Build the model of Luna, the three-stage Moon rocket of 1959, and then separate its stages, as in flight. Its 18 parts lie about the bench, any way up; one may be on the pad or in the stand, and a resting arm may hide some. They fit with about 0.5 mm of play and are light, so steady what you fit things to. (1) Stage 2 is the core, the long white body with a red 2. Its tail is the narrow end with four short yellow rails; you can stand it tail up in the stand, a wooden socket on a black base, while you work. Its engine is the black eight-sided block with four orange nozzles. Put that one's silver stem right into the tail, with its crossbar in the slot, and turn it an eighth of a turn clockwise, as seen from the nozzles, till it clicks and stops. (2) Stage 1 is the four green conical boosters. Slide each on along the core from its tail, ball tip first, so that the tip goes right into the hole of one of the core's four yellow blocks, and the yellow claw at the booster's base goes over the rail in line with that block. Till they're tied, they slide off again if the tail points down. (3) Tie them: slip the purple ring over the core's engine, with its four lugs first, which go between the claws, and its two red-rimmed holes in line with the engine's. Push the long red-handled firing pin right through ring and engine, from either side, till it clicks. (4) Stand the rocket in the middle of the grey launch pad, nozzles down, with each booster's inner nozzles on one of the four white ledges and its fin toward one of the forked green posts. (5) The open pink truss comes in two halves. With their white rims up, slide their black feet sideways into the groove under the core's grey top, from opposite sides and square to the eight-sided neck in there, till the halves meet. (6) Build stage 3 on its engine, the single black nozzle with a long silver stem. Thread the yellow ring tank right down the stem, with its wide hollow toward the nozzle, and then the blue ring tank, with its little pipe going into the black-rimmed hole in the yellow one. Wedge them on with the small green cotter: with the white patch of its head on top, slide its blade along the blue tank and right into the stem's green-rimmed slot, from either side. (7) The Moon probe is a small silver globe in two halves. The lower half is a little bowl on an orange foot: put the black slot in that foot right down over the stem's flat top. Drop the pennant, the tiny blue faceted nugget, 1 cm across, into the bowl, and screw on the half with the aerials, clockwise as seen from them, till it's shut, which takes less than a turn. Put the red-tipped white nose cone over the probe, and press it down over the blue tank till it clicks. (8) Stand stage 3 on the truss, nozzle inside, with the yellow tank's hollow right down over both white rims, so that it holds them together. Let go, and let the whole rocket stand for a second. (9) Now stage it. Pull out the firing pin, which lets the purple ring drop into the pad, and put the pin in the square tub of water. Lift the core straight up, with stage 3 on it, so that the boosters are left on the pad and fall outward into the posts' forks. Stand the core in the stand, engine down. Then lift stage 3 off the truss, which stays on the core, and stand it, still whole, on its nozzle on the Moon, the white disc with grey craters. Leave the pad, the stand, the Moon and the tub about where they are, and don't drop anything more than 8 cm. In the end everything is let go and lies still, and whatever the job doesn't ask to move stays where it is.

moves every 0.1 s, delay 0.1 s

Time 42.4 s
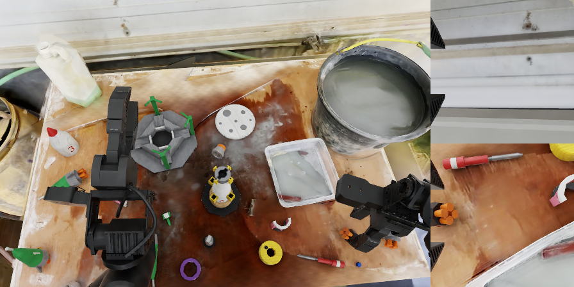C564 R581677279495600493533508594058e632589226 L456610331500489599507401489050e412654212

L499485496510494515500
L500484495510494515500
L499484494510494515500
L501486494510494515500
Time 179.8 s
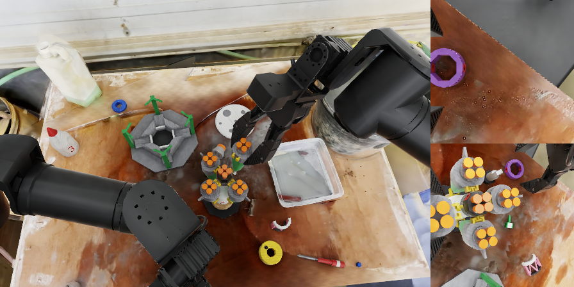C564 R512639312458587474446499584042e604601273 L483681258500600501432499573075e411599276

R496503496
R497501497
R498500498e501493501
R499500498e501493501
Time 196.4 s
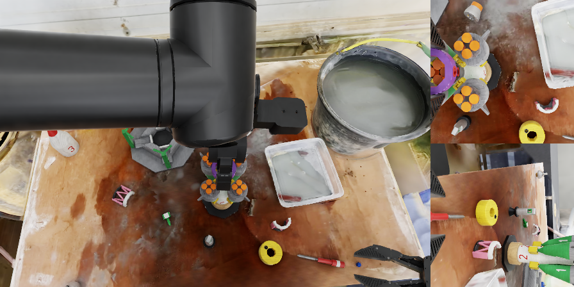C564 R578678259409537519520500598041e632590225 L501636301498600500499500400048e437543272

hold
L501500499499501500490
L501499499499502499490
L501503499
L500506500
L500508499
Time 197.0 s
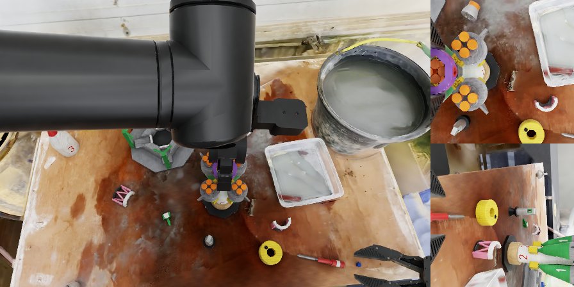C564 R578678259409537519520500598041e632590225 L502637301499600500497500400048e437544272

L500508499
L500508499
L500508499
L500508499
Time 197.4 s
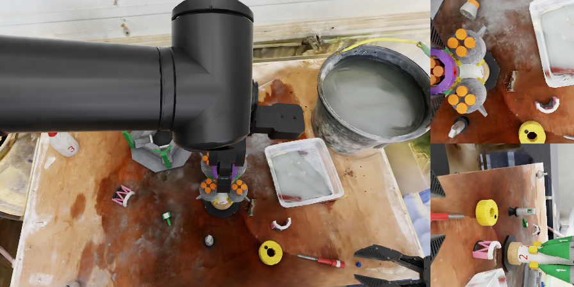C564 R578678259409537519520500598041e632590225 L502640301499600500497500400048e437546273

L500507499
L500505499
L500505500
L500507500
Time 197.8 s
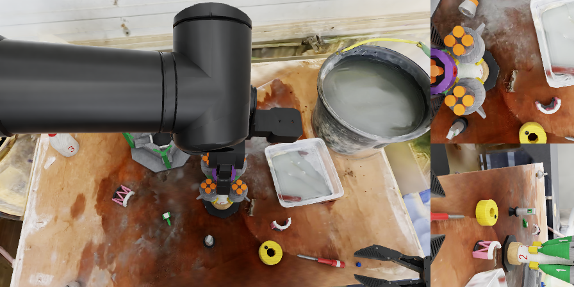C564 R578678259409537519520500598041e632590225 L502642301499600500497500400048e437547274

L500506499
L501503499
hold
hold
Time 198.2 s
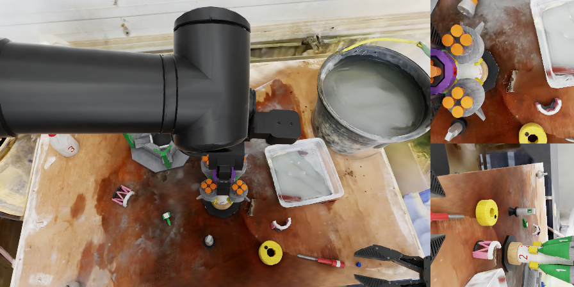C564 R578678259409537519520500598041e632590225 L502644301499600500497500400048e437548274

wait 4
L500502499
L500503499
L500503500
L499503500
L499503499
L499503499
L499503500
L499503500
L499503499
L499503499
L499503500
L499503500
L499503499
L499503499
L499503500
L499497500
L499492499
L500487500
L500484501500500501490
L500483502
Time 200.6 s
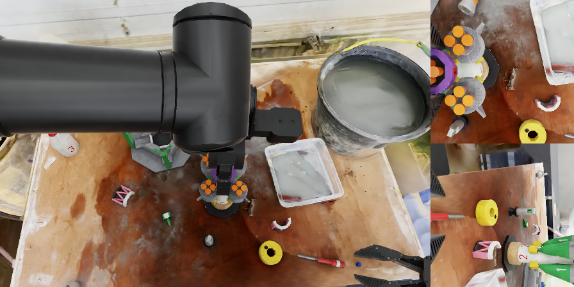C564 R578678259409537519520500598041e632590225 L502641300499600499497499400048e437546273

L501483501
L501484502
L501484502
L495487502501499500490
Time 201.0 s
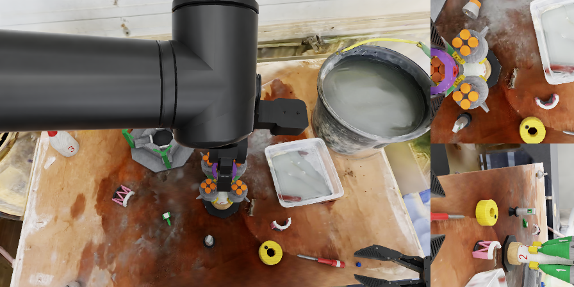C564 R578678259409537519520500598041e632590225 L502636300498600499497499400048e437543271

L491489502502498499490
L488490502
L488490502500498499490
L493493502
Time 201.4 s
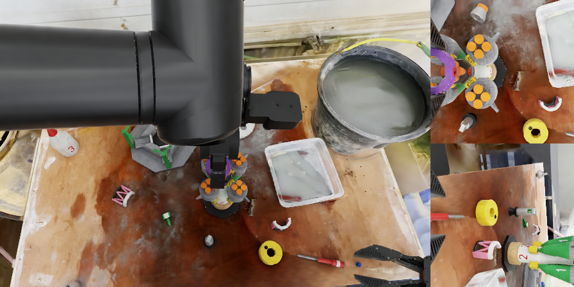C564 R578678259409537519520500598041e632590225 L498632301499600500499500400048e434541270

L497497501
hold
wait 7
L506503500500501500490
L510506499500502500490
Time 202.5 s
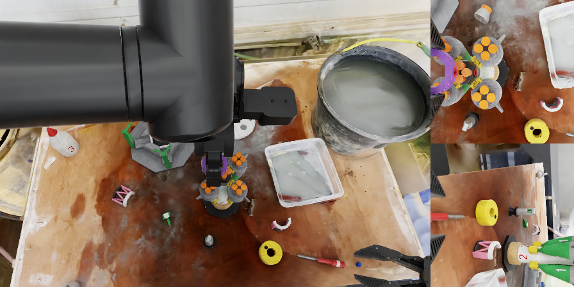C564 R578678259409537519520500598041e632590225 L497631301499600500500500400048e433540269

L512507498500503500490
L508504499
L507503500
L507504500500502499490
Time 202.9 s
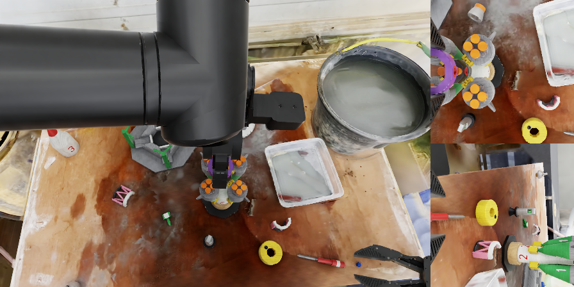C564 R578678259409537519520500598041e632590225 L500632301499600500498500400048e435541270

L506505499
L503505498
L502507498
L502508498
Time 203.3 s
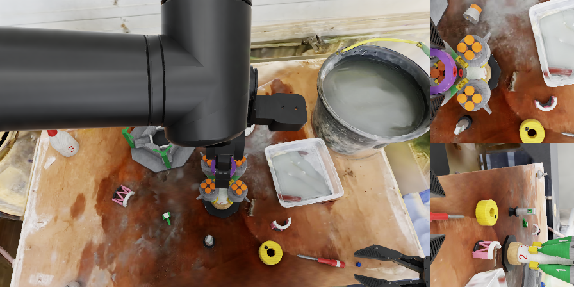C564 R578678259409537519520500598041e632590225 L501634301500600500497500400048e436542271

L502508498
L502505499
L501503499
L501501499
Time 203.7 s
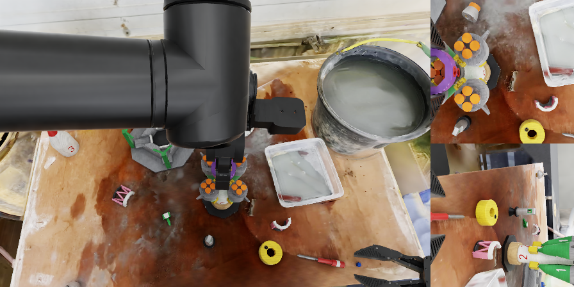C564 R578678259409537519520500598041e632590225 L501636301500600500496500400048e436543272

L501501499
L501501499
L501501499
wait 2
L501501499
L501500499
L501503499
L501507499
L500509499
L500509499
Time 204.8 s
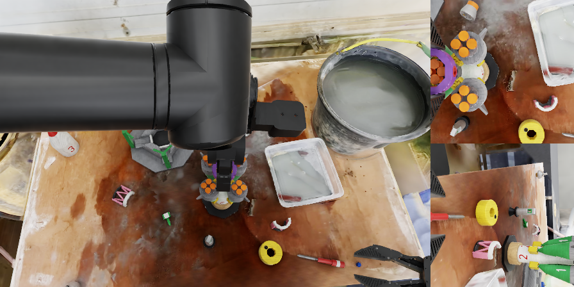C564 R578678259409537519520500598041e632590225 L502638301500600500496500400048e436544272

L500509500
L500509500
L500508500
L500507499
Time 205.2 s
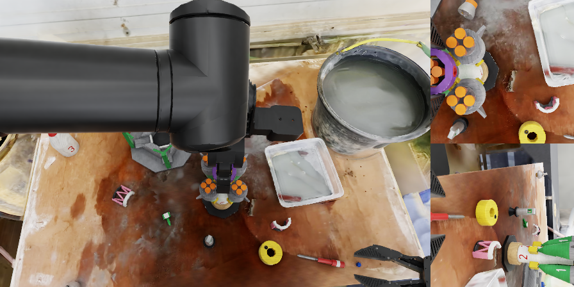C564 R578678259409537519520500598041e632590225 L502641301500600500496500400048e436546273

L500506499
L500506499
L500506500
L500506500
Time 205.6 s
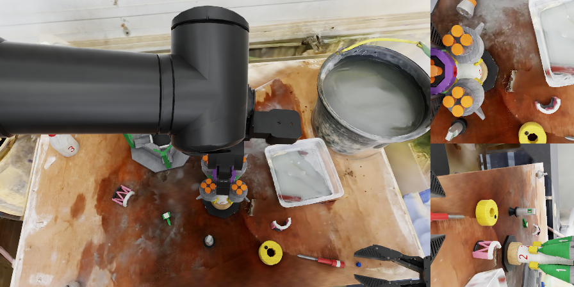C564 R578678259409537519520500598041e632590225 L502643301500600500496500400048e436547274

L500503500
L500502500
L499502500
L499502500
L499502500
L499502500
L500502500
L500502500
L499502500
L499502500
L499502500
L499502500
L499502500
R495508502500501502500 L499502500
R491515503501501504500 L499502500
R490517502501500505500 L499502500
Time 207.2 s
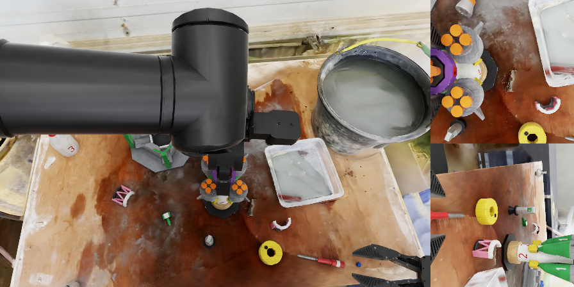C564 R577680260408535519521500598041e632592226 L502644301500600500496500400048e436548274

R495511501 L499502500
R496508500 L499502500
R496507501 L499502500
R494507501 L499502500
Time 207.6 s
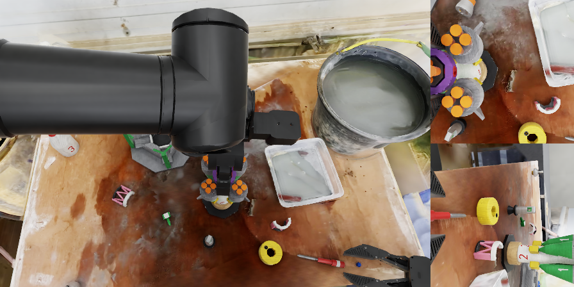C564 R574684261407532520521500598041e630600227 L502644301500600500496500400048e436548274

R495506501 L499502500
R496506501 L499502500
R496506502 L499502500
R498504501 L499502500
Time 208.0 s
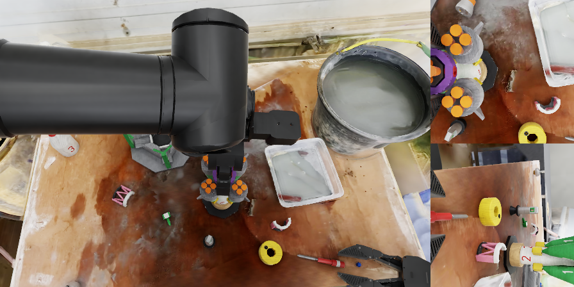C564 R572687261407532520521500598041e629602228 L502644301500600500496500400048e436548274

R499503501 L499502500
R499503501 L499502500
R498502501500500500460 L499502500
R500501500500500500460 L499502500
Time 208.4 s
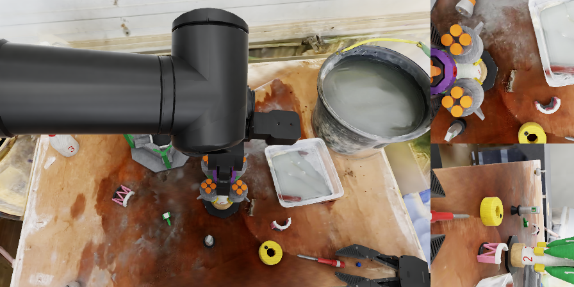C564 R571688261407532520521500598036e629603228 L502644301500600500496500400048e436548274

R501501500500500499470 L499502500
R501502501500500499488 L499502500
R501502501500500499488 L499502500
R501501501500500499488 L499502500
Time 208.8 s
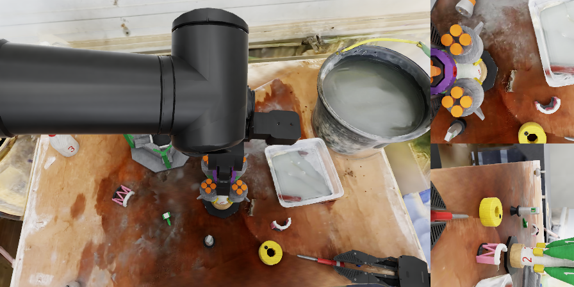C564 R570688261407531519520500598014e629603228 L502644301500600500496500400048e436548274

L499502500
L499502500
L499502500
L499502500
L499502500
L499502500
L499502500
L499502500
L499502500
L499502500
L499502500
L499502500
L499502500
R501489500 L499502500
R501478500 L499502500
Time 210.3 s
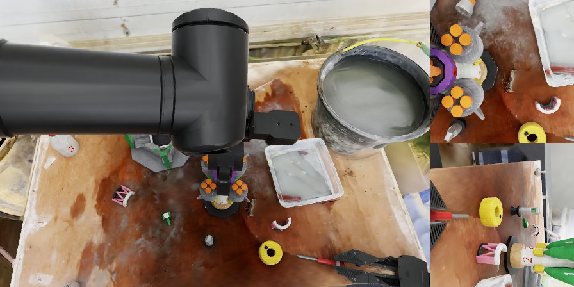C564 R571687261407532519520500598014e629601228 L502644301500600500496500400048e436548274

R497462507498498502490 L499502500
R492455514495497505490 L499502500
R488449523494496506490 L499502500
R484449525492494506490 L499502500
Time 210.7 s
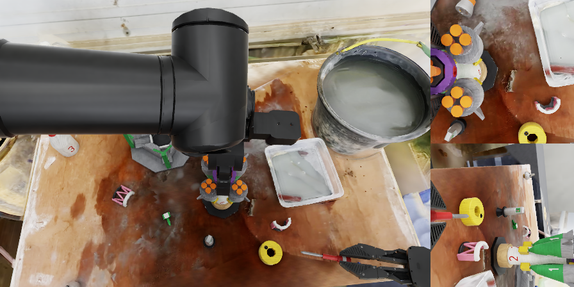C564 R570675264406532514517508598014e632588226 L502644301500600500496500400048e436548274

R481448529492494507490 L499502500
R479450530492494506490 L499502500
R476454532491494505490 L499502500
R475455533491494505490 L499502500
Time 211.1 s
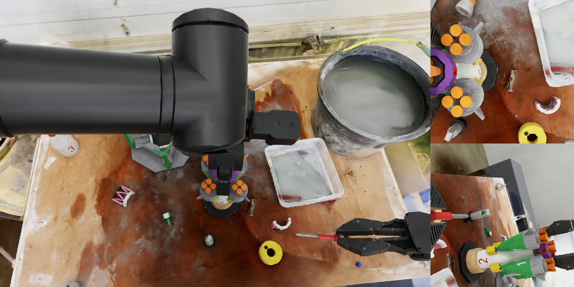C564 R562657274404527501509526596014e633577224 L502644301500600500496500400048e436548274

R471459534492494504490 L499502500
R470464535492495503490 L499502500
R470471532493496502490 L499502500
R473478527495498501490 L499502500
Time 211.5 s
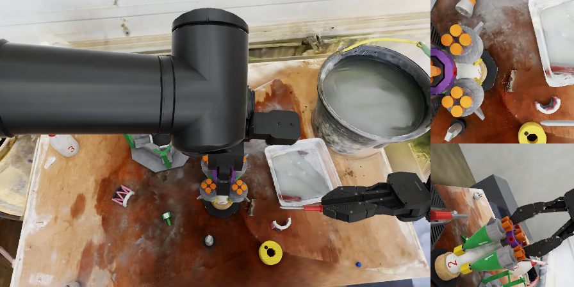C564 R552644287403523491502541591014e632575225 L502644301500600500496500400048e436548274

R480485519498499501490 L499502500
R482490515499499501490 L499502500
R483495515498499501490 L500502500
R484495515499499501490 L500502500
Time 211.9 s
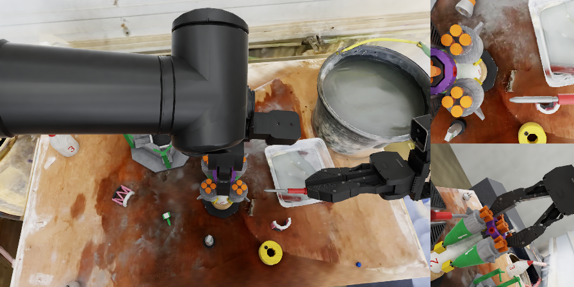C564 R544640294403523489501547588014e632579229 L502644301500600500496500400049e436548274

R490495510 L499502500
R492496507500500500490 L499502500
R492499507 L499502500
R491499507 L499502500
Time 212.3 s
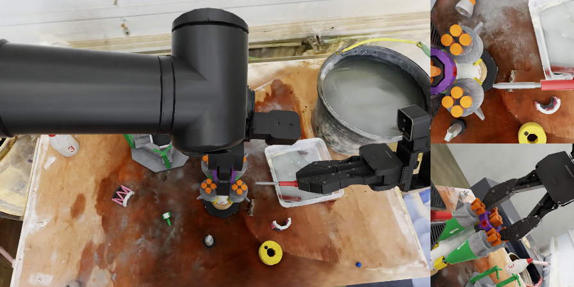C564 R540640298403523488501549587014e631583232 L502644301500600500496500400049e436548274

R492499506501501500490 L499502500
R493499506 L499502500
R492498505500500500490 L499502500
R492499505 L499502500
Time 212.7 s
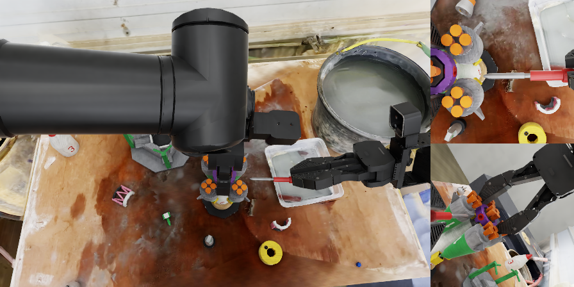C564 R537641300403524489503550587014e631585234 L502644301500600500496500400049e436548274

R494498505 L499502500
R497498503 L499502500
R498497501 L499502500
R499497500 L499502500
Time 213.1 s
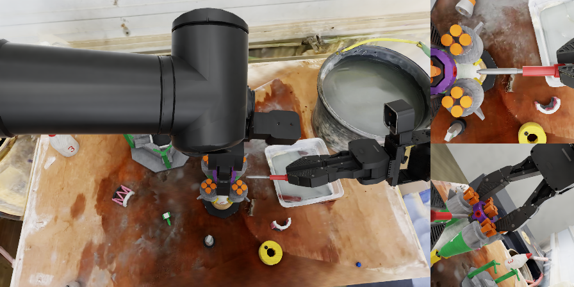C564 R536641301403524489503551586014e631586235 L502644301500600500496500400049e436548274

R499498500 L499502500
R498498500 L499502500
R499498500 L499502500
L499502500
L499502500
L499502500
L499502500
L499502500
L499502500
L499502500
R496499501 L499502500
R493499501 L499502500
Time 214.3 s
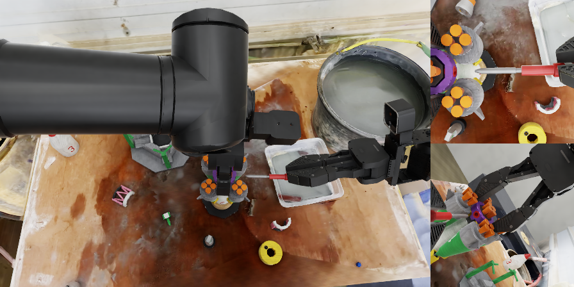C564 R536641301403524489503550587014e631586235 L502644301500600500496500400049e436548274

R492498501499499501490 L499502500
R492498501 L499502500
R492498502 L499502500
R494499502 L499502500
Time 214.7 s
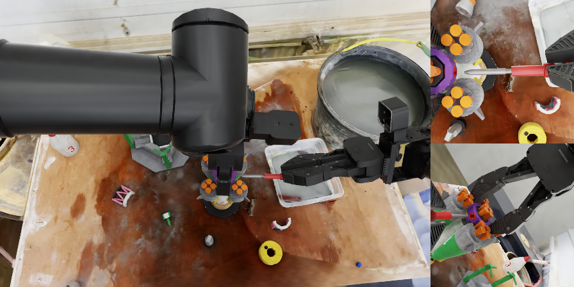C564 R533640302403523488502550587014e630587236 L502644301500600500496500400049e436548274

R496499501 L499502500
R498500501 L499502500
L499502500
L499502500
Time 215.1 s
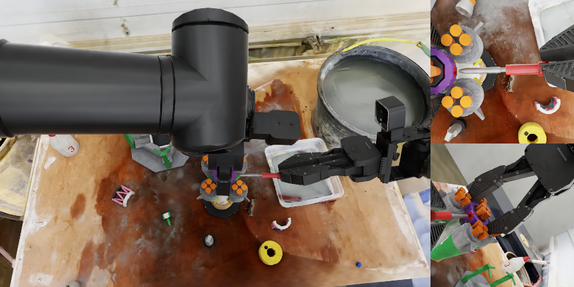C564 R531640302403523488501550586014e630588237 L502644301500600500496500400049e436548274

L499502500
L499502500
L499502500
L499502500
L499502500
L499502500
L499502500
L499502500
L499502500
R497500500 L499502500
R494500500 L499502500
R493499499 L499502500
R492498499
R490498499
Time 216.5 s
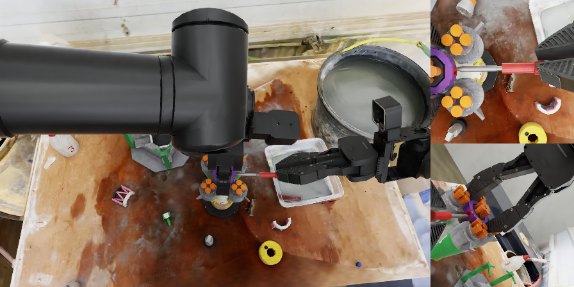C564 R530640302403523489502551586014e630588237 L502644301500600500496500400049e436548274

R490498499 L501502499
R491498498 L502502499
R493498498 L503502499
R493498498 L504502498
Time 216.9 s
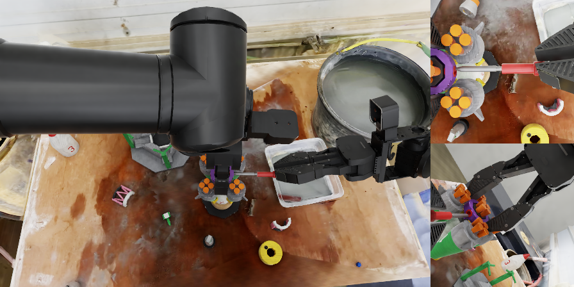C564 R529640303403524489503551586014e630589238 L501644301499600500497500400049e436548274

R493498498 L504502498
R493498497 L504502498
R493498497 L504503498
R493498498 L504503498
R494498498 L504502498
R494498497 L504502498
R493498497 L504503498
R493498497 L504503498
R494498497 L504502498
R494498497 L504502498
R496498497 L504503498
R499498497 L504503498
R501498497 L504502498
R503498497 L504502499
R502498498 L503502499
R500498499 L501502499
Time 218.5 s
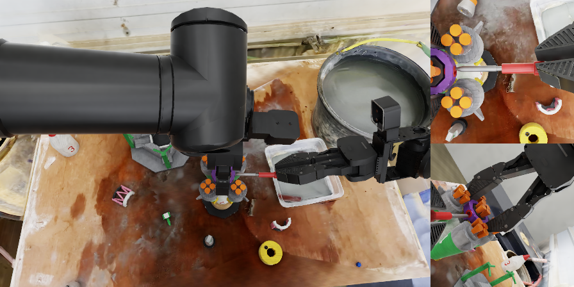C564 R530640302403523489502551586014e630588237 L502644301500600500497500400049e436548274

R500498499 L501502499
R500498498 L501502499
R499498498 L500502499
R499499499 L500502499
L500502499
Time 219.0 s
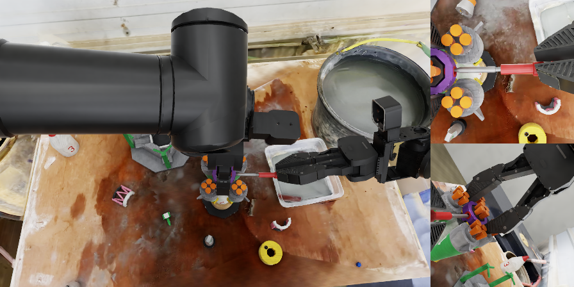C564 R530640302403523489502550586014e630588237 L502644301500600500496500400049e436548274

L500502499
L500502499
L500502499
L500502499
L500502499
L500502499
L500502499500500500514
L500502499500500500505
L499502499
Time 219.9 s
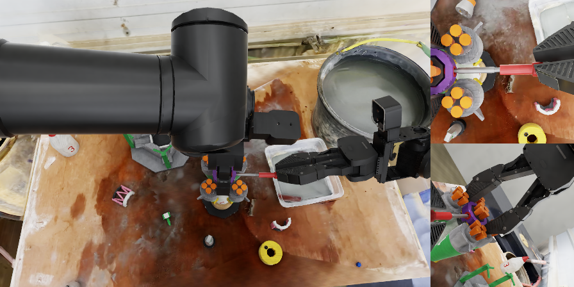C564 R530640302403523488501550586014e630588237 L502644301500600501496501400052e436548274

hold
hold
hold
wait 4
L499501499499500501460
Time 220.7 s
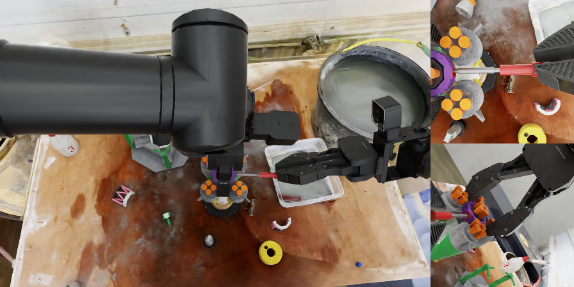C564 R530640302403523488501550586014e630588237 L502644301500600501496501400054e436548274

L499501499499500501460
L499502500500500501460
L499502500500500500460
L499502500500500500460
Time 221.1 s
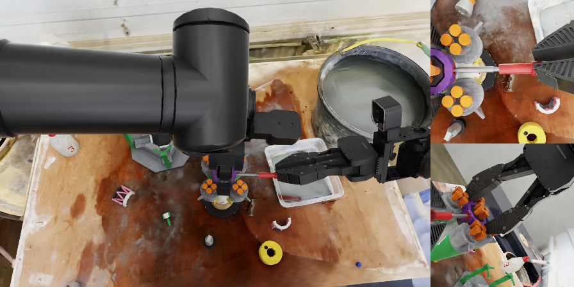C564 R530640302403523488501550586014e630588238 L502644301500600500496500400048e436548274

L499502500
L499502500
L499502500
L499502500
L499502500
L499502500
L499502500
L499502500
L499502500
L499502500
L499502500
L499502500
L499502500
R502500501500498501490 L499502500
R503501502501497501490 L499502500
R502501503 L499502500
L499502500
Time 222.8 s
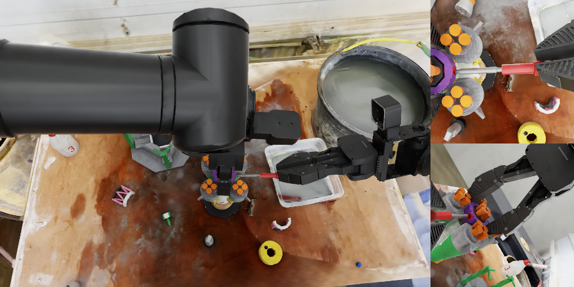C564 R531640302403522486499550587014e629590238 L502644301500600500496500400048e436548274

L499502500
L499502500
L499502500
L499502500
L499502500
L499502500
L499502500
L499502500
L499502500
L499502500
L499502500
R497500500 L499502500
R494500500 L499502500
R494500499 L499502500
R493499499 L499502500
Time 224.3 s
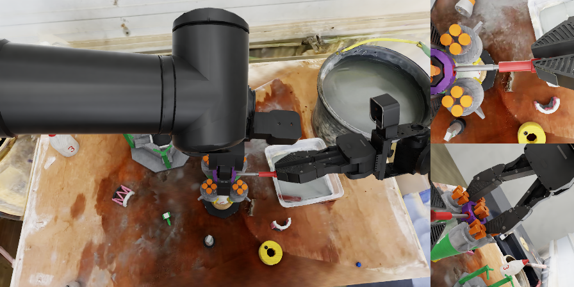C564 R530640303403522486499550587014e629590239 L502644301500600500496500400048e436548274

R493500500 L499502500
R494500500 L499502500
R497500500 L499502500
L499502500
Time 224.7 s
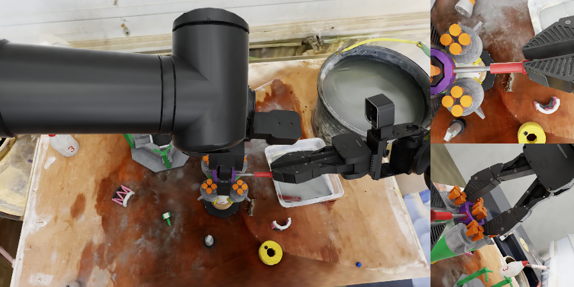C564 R528640303403522486499549587014e629591240 L502644301500600500496500400048e436548274

L499502500
L499502500
L499502500
L499502500
L499502500
L499502500
L499502500
L499502500
L499502500
L499502500
L499502500
R497500500 L499502500
R494500500 L499502500
R494500500 L499502500
R494500500 L499502500
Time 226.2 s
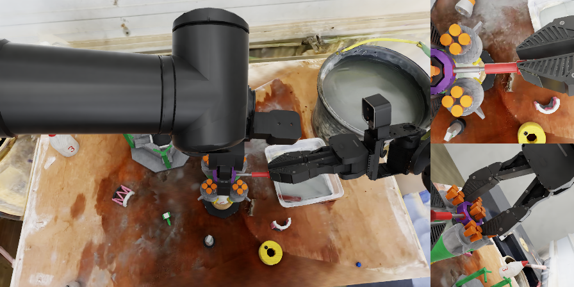C564 R526640303403522486499550587014e629591240 L502644301500600500496500400049e436548274

R494500500 L499502500
R495500500 L499502500
R498500500 L499502500
L499502500
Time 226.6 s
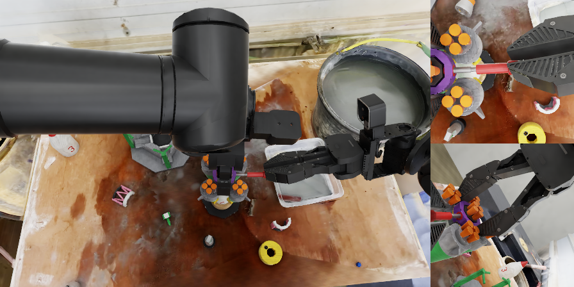C564 R524640303403522486499550587014e628592241 L502644301500600500496500400049e436548274

L499502500
L499502500
L499502500
L499502500
L499502500
L499502500
L499502500
L499502500
L499502500
L499502500
L499502500
R497500500 L499502500
R494500500 L499502500
R494500500 L499502500
R494500500 L499502500
R493500500 L499502500
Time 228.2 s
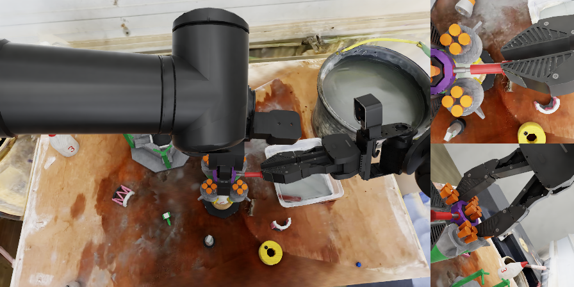C564 R522640303403522486499550587014e628592241 L502644301500600500496500400049e436548274

R494500500 L499502500
R497500500 L499502500
L499502500
L499502500
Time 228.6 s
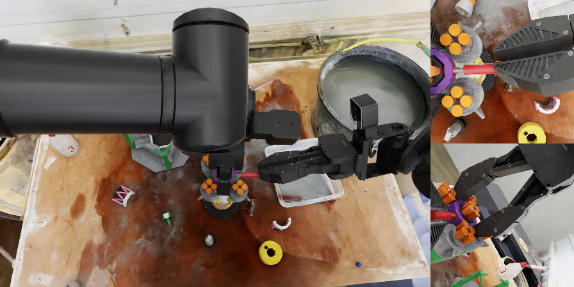C564 R521640303403522486499550587014e628593242 L502644301500600500496500400049e436548274

L499502500
L499502500
L499502500
L499502500
L499502500
L499502500
L499502500
L499502500
L499502500
L499502500
R497500500 L499502500
R494500500 L499502500
R495500500 L499502500
R496500500 L499502500
R494500500 L499502500
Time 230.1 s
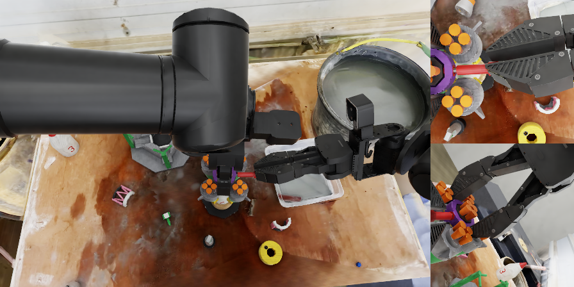C564 R519640302403522486499550587014e627594242 L502644301500600500496500400049e436548274

R495500500 L499502500
R496500500 L499502499
R497500499 L500502499
R498500499 L500502499
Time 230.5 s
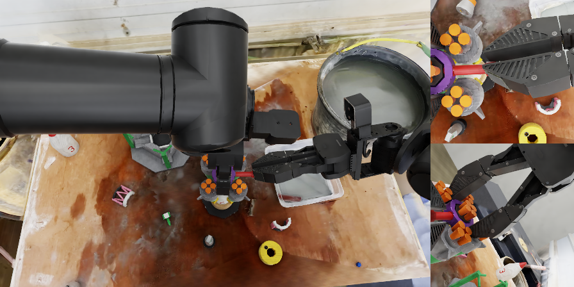C564 R518640303403522486499550587014e627594243 L502644301500600500496500400049e436548274

L500502499
L500502499
L500502499
L500502499
L500502499
L500502499
L500502499
L500502499
L500502499
L500502499
R499500499499500501518 L500502499
R499500500499500501518 L500502499
R499500500500500500515 L500502499
